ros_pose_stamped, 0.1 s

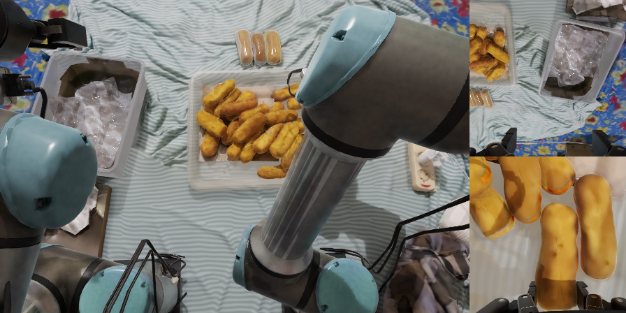R 540 -284 19, 2 0 -100, 97 23 2, 47. L 373 273 490, 50 2 -86, -3 100 0, 88. Camera 35 12 908, 34 -3 -94, -3 -100 2
right_pose: {position: {x: 0.5398, y: -0.2845, z: 0.0195}, orientation: {x: 0.620, y: 0.785, z: 0.006, w: 0.009}}
right_gripper: {position: 0.0471}
left_pose: {position: {x: 0.3733, y: 0.2726, z: 0.4898}, orientation: {x: -0.015, y: 0.965, z: 0.006, w: 0.261}}
left_gripper: {position: 0.0876}

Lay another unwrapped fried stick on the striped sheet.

right_pose: {position: {x: 0.5390, y: -0.2844, z: 0.0312}, orientation: {x: 0.620, y: 0.784, z: 0.006, w: 0.008}}
right_gripper: {position: 0.0470}
